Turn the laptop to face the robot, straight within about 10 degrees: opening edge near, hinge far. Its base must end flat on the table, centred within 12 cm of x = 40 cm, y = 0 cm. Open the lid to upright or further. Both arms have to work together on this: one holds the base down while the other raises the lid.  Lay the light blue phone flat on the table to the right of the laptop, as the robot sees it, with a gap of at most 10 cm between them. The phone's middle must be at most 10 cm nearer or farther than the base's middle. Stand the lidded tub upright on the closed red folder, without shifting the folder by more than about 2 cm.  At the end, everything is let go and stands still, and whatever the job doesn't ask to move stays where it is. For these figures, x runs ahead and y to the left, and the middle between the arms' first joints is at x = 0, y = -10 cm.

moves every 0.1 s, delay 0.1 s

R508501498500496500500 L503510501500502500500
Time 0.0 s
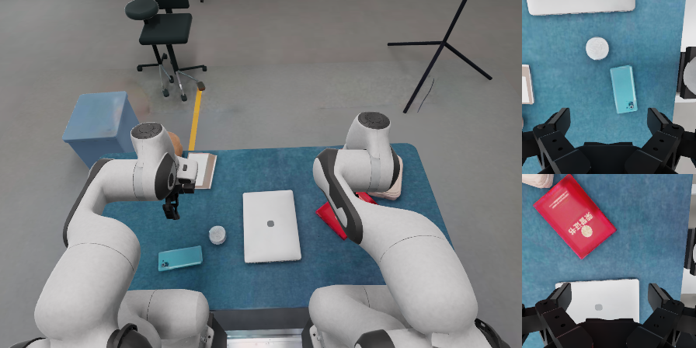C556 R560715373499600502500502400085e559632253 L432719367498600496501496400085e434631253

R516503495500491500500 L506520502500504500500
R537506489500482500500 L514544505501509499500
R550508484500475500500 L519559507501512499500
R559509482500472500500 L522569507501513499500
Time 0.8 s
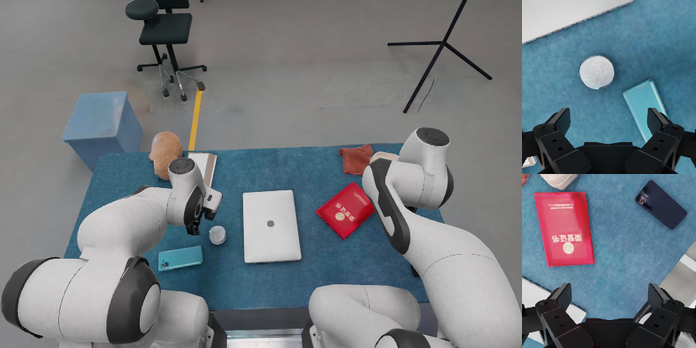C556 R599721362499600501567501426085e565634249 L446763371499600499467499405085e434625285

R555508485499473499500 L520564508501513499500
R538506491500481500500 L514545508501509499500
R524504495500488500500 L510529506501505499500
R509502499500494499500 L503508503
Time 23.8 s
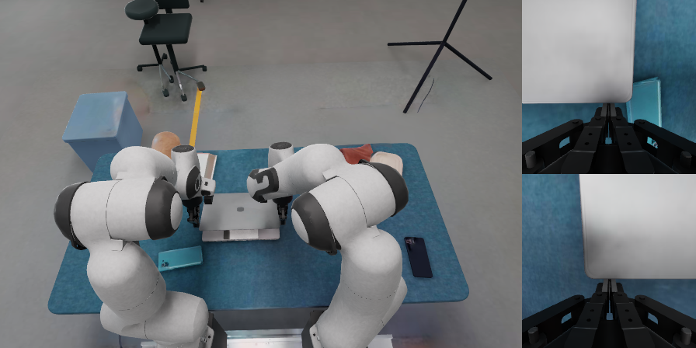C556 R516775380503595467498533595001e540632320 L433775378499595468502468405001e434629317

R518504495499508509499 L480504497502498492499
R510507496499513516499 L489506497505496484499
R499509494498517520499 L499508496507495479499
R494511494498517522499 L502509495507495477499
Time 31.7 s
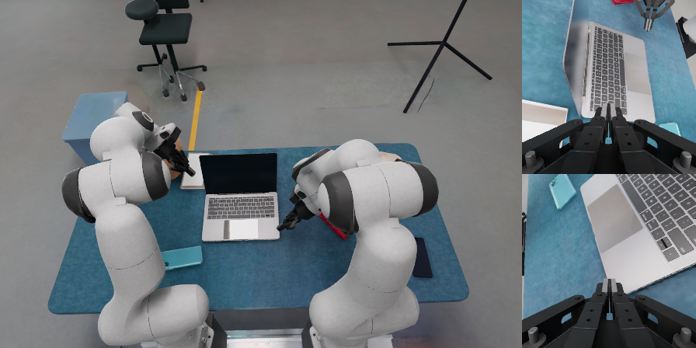C556 R517771375438576481530545584001e555630319 L427752415561574471503461408001e421643336

R554461498503505483540 L485505436509499511499
R565479507502505482540 L489516437510499512540
R568484511502505483540 L490523438510499512540
R568486512502504483540 L492534443510499512540
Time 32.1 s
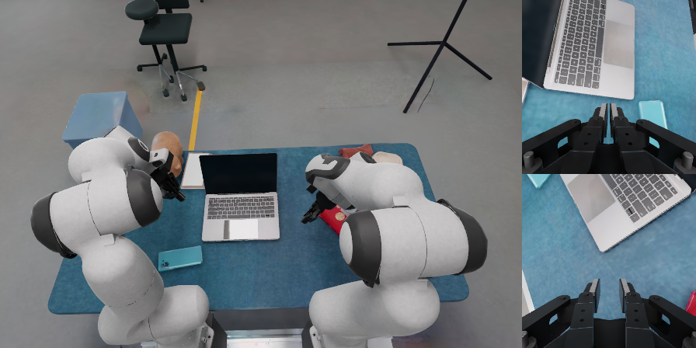C556 R543759378458590490547531583033e559624296 L422757388547586482510474404014e425629314

R566486511502504483540 L494540447510499512540
R566485512502505483540 L496543450509499512540
R566485512502505483534 L497543450509499511540
R566486512502504483524 L497541454510499511540
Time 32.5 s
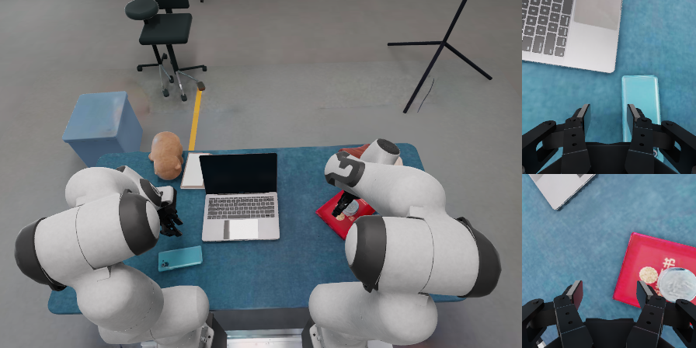C556 R572753384482598496559514580070e560624292 L420774366532595493515488402050e428625303

R563486512503504484515 L496540456509499511534
R544491509502503489505 L498529468506499508525
R528495506501502493500 L499519481504499505516
R510499504500501496500 L500506497503500502507
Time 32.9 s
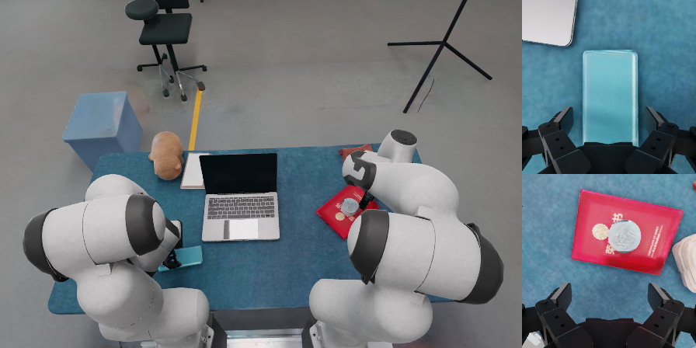C556 R592749389499600499564501577085e561624293 L419787352520598502517499401085e430626305

R503499502 L499502498
R498500500
hold
hold
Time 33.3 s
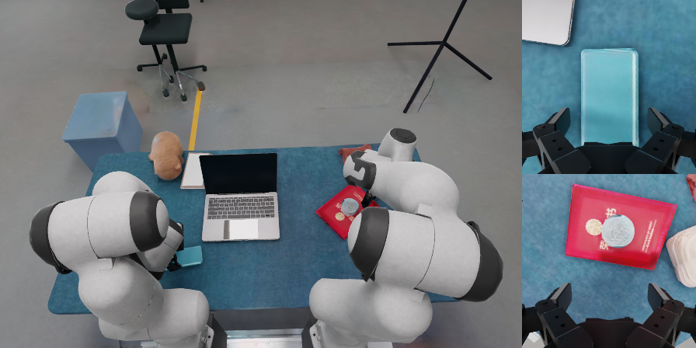C556 R593748389501600499564500577085e561624293 L419787352519598503516500401085e430627309

hold
L500505499
L500510499
L500513500
L501512501
L501508502
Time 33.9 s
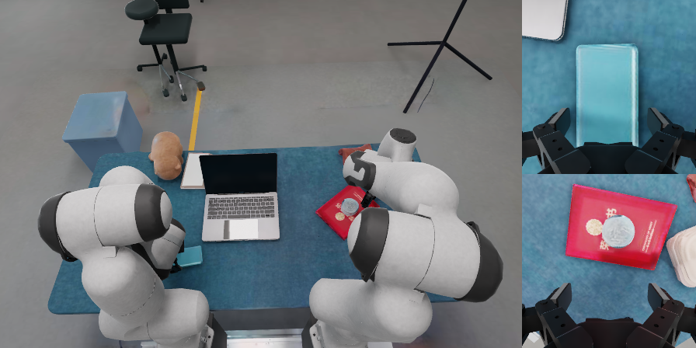C556 R593748389501600500564500577085e561624293 L419791352520598503517500401085e430628314

L500507500
L500504501500500500460
L500502500500500500460
L500501500500500500464
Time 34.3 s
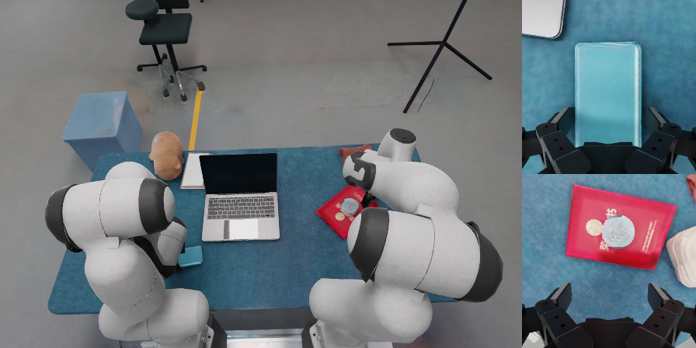C556 R593748389501600500564500577085e561624293 L419793352519598503517500401072e431630318

L500501500500500500473
L501501500500500500474
L501501500500500500474
L500492500
L500482500
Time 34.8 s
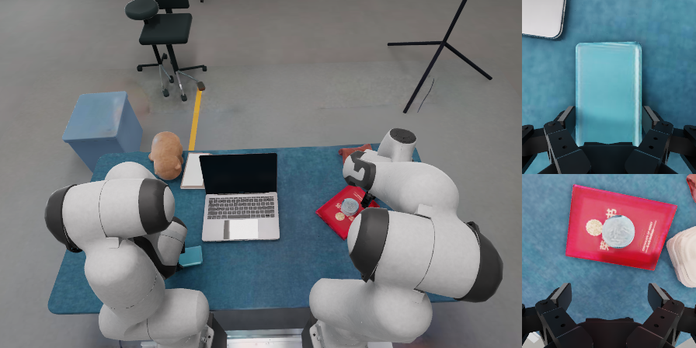C556 R593748389501600500564500577085e561624293 L419793352519598503516500401071e431628313

L516469504500506500490
L532464506500513499490
L552478512500519500490
L559494515500523500490
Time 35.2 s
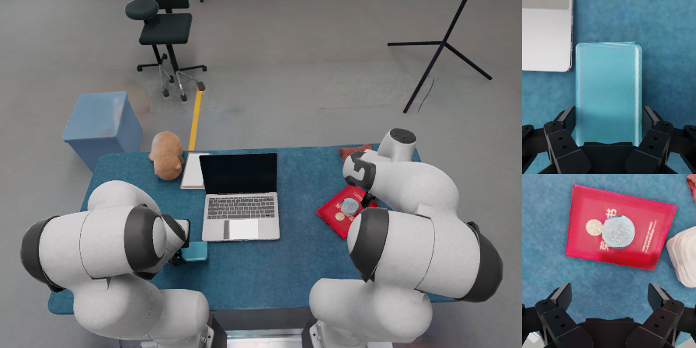C556 R593748389501600500564500577085e561624293 L430780356520598501498501400071e433625300

L566505517499525501490
L564502520500525500490
L561498520500524500490
L561500517499524500490
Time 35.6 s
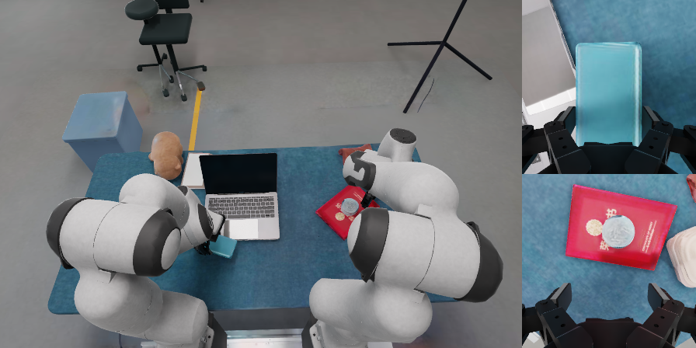C556 R593748389501600500564500577085e561624293 L458781363518598492459501409071e439626305

L562501519499524500490
L563501519500524500490
L563500519500525500490
L563500518499525501490
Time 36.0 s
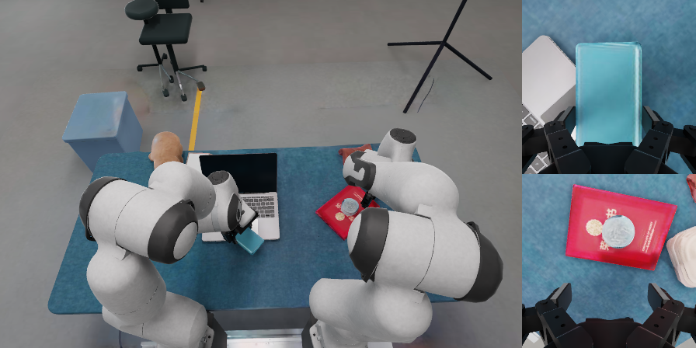C556 R593748389501600500564500577085e561624293 L484781372514598486428501431071e446630315

L562500519499524501490
L562500520500524500490
L563503518500525500490
L562506518499525501490
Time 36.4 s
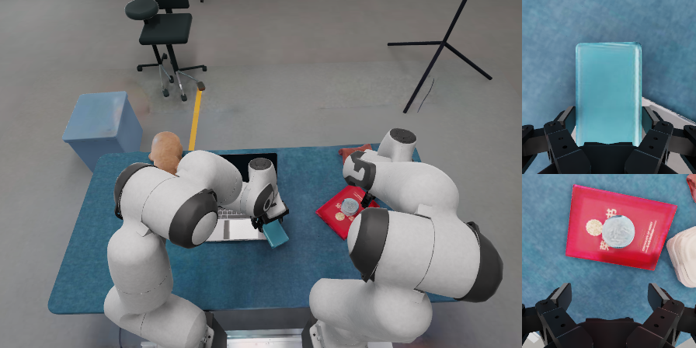C556 R593748389501600500564500577085e561624293 L511781380508598482407501463071e455638326

L559510519499524501490
L557513518499523500490
L540511512500516500490
L526508508500510501490
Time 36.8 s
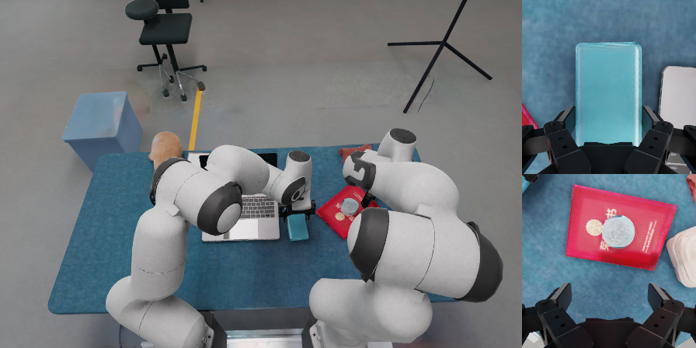C556 R593748389501600500564500577085e561624293 L534787387502598480400501495071e464648336

L508501503500505501490
L503499502
hold
hold
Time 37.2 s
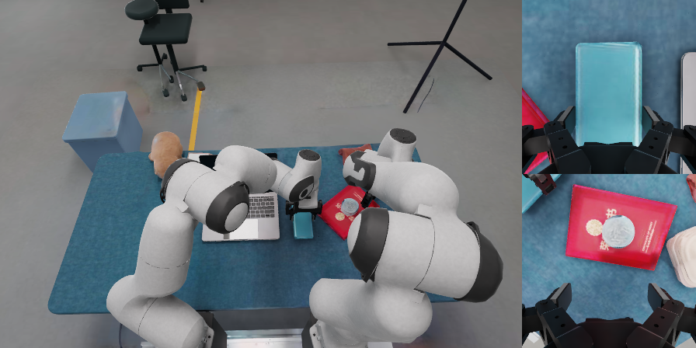C556 R593748389501600500564500577085e561624293 L536787388500598480400500499071e467652339

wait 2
L501507499
L501514499
L501517501
L501513502
L501505502501500500514
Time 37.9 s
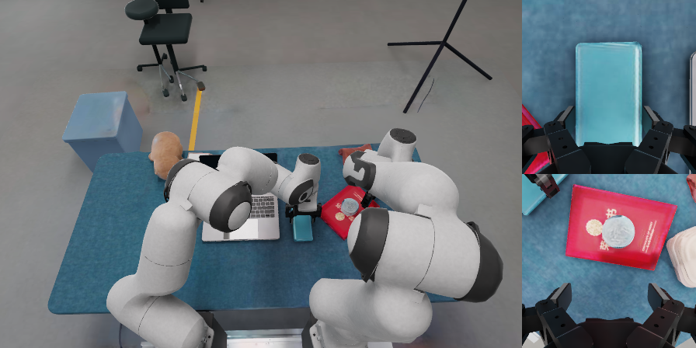C556 R593748389501600500564500577085e561624293 L535793388500598479400500499071e468654340

L501501501501500500514
L500501500500500500514
L500501500500500500507
hold
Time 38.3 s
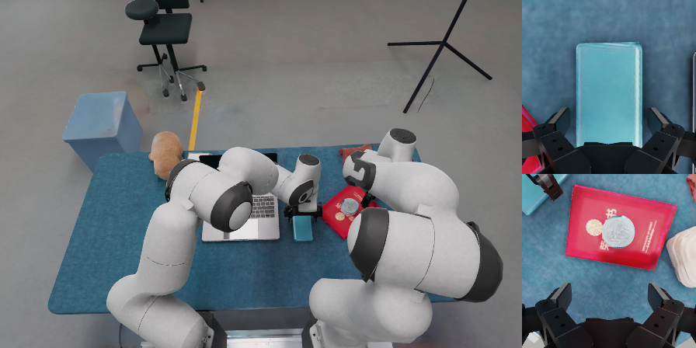C556 R593748389501600500564500577085e561624293 L536793388500598480400500499085e468654340

hold
L500490500
L500479501
L497453496
L493437491
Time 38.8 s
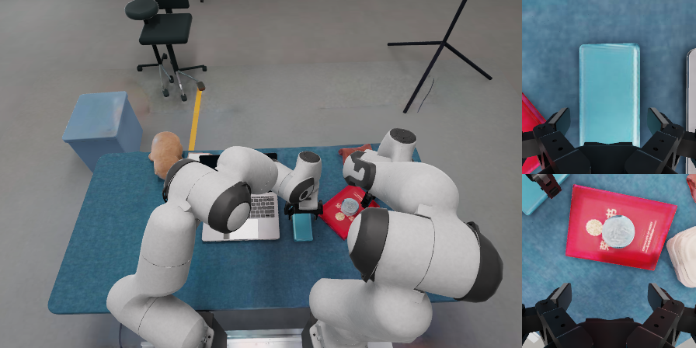C556 R593748389501600500564500577085e561624293 L536784389500598480400500499085e465649336

L486431482
L482437476
L486459479
L491473487
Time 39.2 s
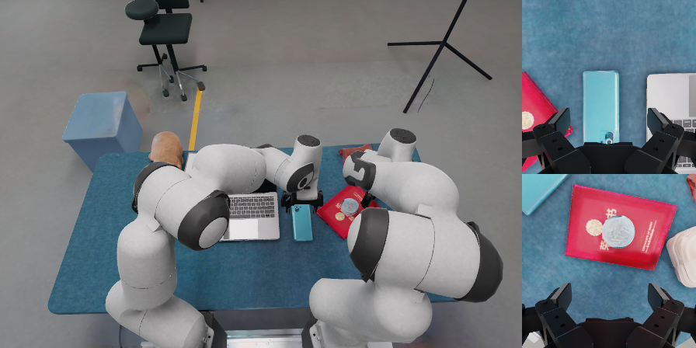C556 R593748389501600500564500577085e561624293 L530757381500598481400500499085e458637324

L497492495
L498499498
hold
hold
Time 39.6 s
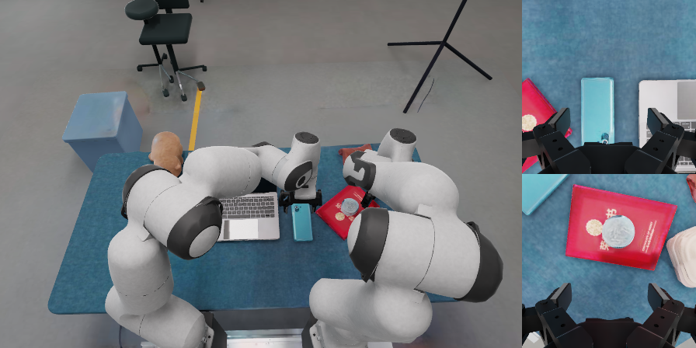C556 R593748389501600500564500577085e561624293 L529756380500598480400500499085e456634320

hold
hold
hold
hold
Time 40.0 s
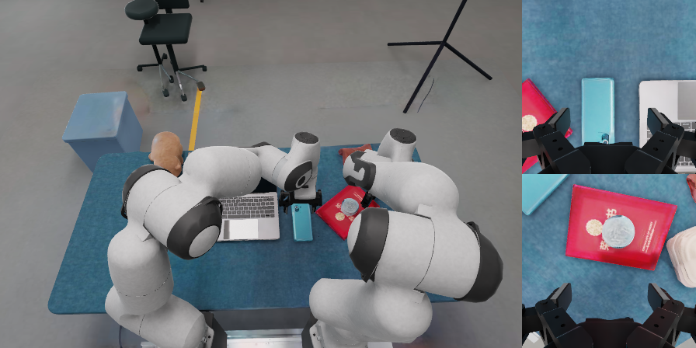C556 R593748389501600500564500577085e561624293 L529756380500598480400500499085e456634320

hold
hold
hold
hold
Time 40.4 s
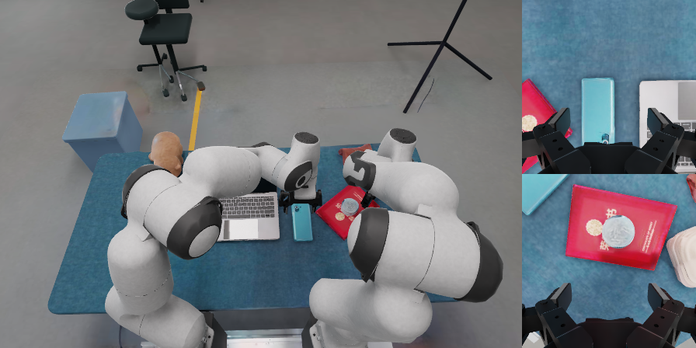C556 R593748389501600500564500577085e561624293 L530756380500598480400500499085e456634320

hold
hold
hold
hold
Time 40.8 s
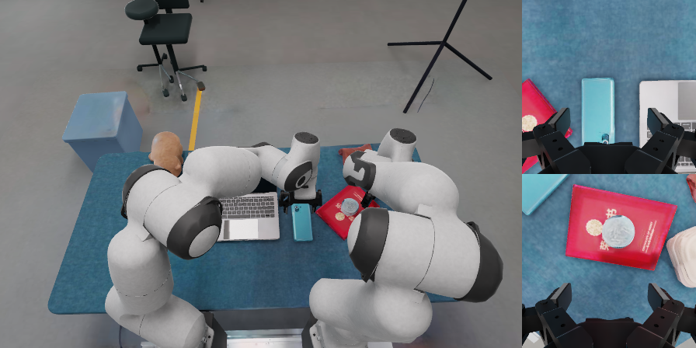C556 R593748389501600500564500577085e561624293 L530756380500598480400500499085e456634320

hold
hold
hold
hold
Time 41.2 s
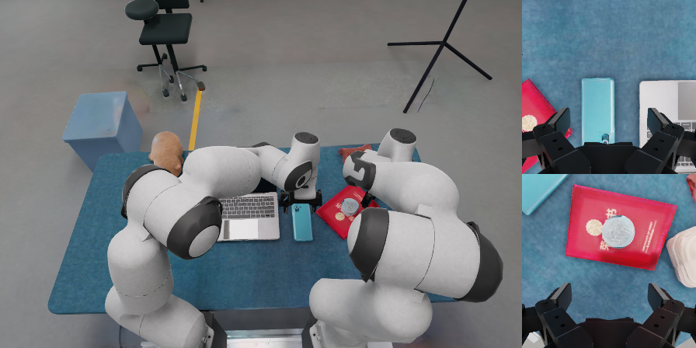C556 R593748389501600500564500577085e561624293 L530756380500598480400500499085e456634320

done
